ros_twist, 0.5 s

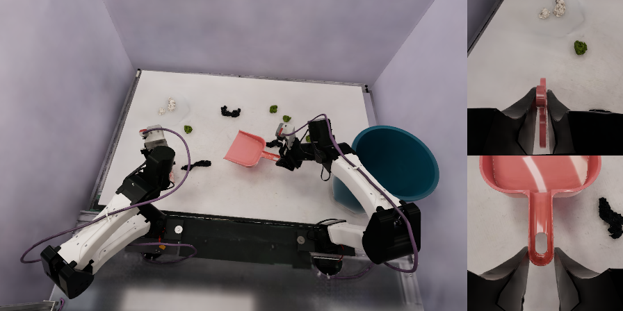R 255 -123 136, 24 73 -64, 93 -37 -7, 26. L 237 295 180, 89 31 -33, 33 -94 1, 8. Camera -161 19 947, 46 3 -89, 8 -100 1

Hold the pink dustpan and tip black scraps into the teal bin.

right_twist: {linear: {x: 0.067, y: 0.028, z: -0.076}, angular: {x: -0.02, y: 0.01, z: 0.48}}
right_gripper: {position: 0.000}
left_twist: {linear: {x: 0.000, y: 0.000, z: 0.000}, angular: {x: 0.00, y: 0.00, z: 0.00}}
left_gripper: {position: 0.002}
